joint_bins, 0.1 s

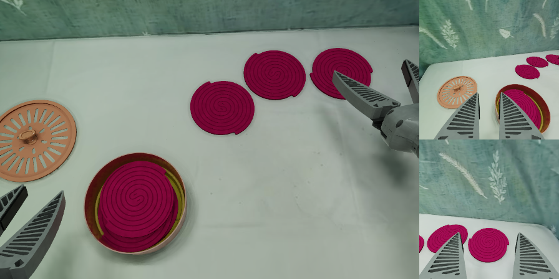R joints -85 -7 3 -131 1 -50 13, 596 -206 88, 89 17 -42, 19 -98 1, 112. L joints 126 10 -37 -171 -36 62 -5, 355 279 145, 81 -10 -58, -13 -99 -1, 42. Camera 272 59 538, 40 1 -92, 2 -100 -1

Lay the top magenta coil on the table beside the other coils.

128 128 128 128 128 128 128 241 128 128 128 128 128 128 128 94
